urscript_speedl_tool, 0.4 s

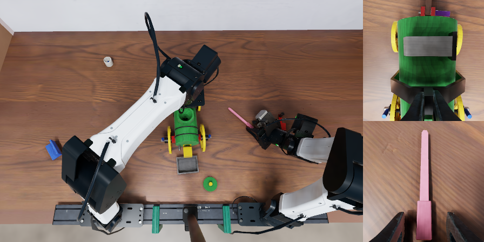R 270 781 254, -56 61 56, 71 1 70, 33. L 7 604 286, -1 96 29, 100 -1 7, 7. Camera 794, 0 94 34, 100 0 0

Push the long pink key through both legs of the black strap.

speedl(in_tool([0.000, 0.000, 0.000, 0.00, 0.00, 0.00]), a=5) # right
rq_move(162) # right
speedl(in_tool([-0.002, 0.001, 0.003, -0.01, -0.01, 0.00]), a=5) # left
rq_move(255) # left
